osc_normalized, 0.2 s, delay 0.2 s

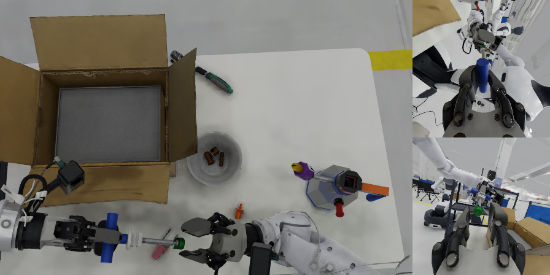R 287 52 288, 3 85 53, 96 -18 23, 35. L 304 170 317, -15 -95 -28, 14 -30 94, 19. Camera 302 16 970, 24 -2 -97, -6 -100 0

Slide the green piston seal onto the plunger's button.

[-0.006, -0.088, -0.039, 0.008, 0.010, -0.014, 0.33, 0.000, -0.001, 0.002, 0.000, 0.000, 0.000, 1.00]
